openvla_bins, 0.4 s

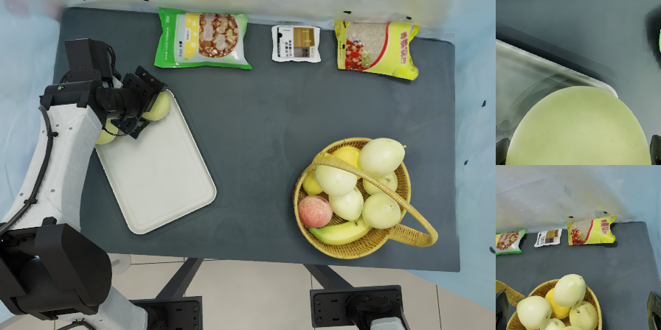R 376 84 358, -15 -86 48, 96 -1 27, 93. L -216 -141 676, 25 -20 95, 53 -79 -30, 92. Camera 711, 2 -10 -99

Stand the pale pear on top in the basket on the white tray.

120 108 153 86 120 139 239 119 133 88 147 123 135 242
